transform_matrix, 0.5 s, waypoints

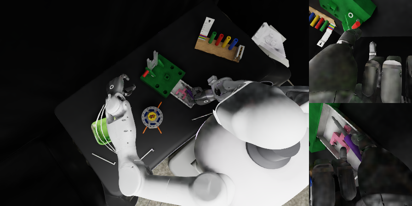R 348 -76 38, 77 10 -63, 8 -99 -7, 25, tips -43 -79 195, -40 -112 195, -22 -78 94, -2 -80 88, 17 -86 79. L 562 177 148, 5 -50 -86, 99 10 0, 30, tips -52 77 191, -51 117 191, -27 82 91, -7 83 86, 12 89 76. Camera 222 258 1208, 16 -11 -98, -59 -81 -1
right matrix: 0.632 0.077 0.771 0.348 -0.005 -0.995 0.104 -0.076 0.775 -0.070 -0.628 0.038; gripper: 0.025; thumb: -0.043 -0.079 0.195; index: -0.040 -0.112 0.195; middle: -0.022 -0.078 0.094; ring: -0.002 -0.080 0.088; little: 0.017 -0.086 0.079
left matrix: -0.086 0.995 0.053 0.562 0.860 0.101 -0.499 0.177 -0.502 0.003 -0.865 0.148; gripper: 0.030; thumb: -0.052 0.077 0.191; index: -0.051 0.117 0.191; middle: -0.027 0.082 0.091; ring: -0.007 0.083 0.086; little: 0.012 0.089 0.076

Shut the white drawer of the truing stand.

right matrix: 0.626 0.078 0.776 0.348 0.003 -0.995 0.098 -0.076 0.780 -0.059 -0.623 0.088; gripper: 0.028
left matrix: -0.085 0.995 0.053 0.563 0.860 0.100 -0.500 0.178 -0.502 0.003 -0.865 0.148; index: -0.052 0.118 0.192
